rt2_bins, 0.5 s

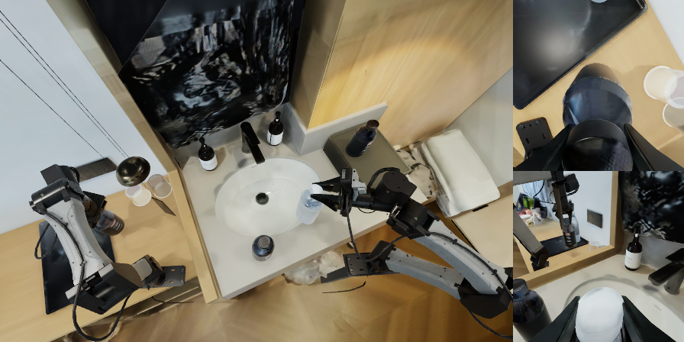R 158 -135 257, 27 95 -13, 96 -27 0, 31. L 169 540 118, 9 23 -97, 97 -24 3, 39. Camera -102 46 889, 46 -3 -89, -6 -100 0

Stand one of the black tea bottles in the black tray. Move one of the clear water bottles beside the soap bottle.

0 150 170 136 128 129 126 255 120 149 133 128 130 107 255
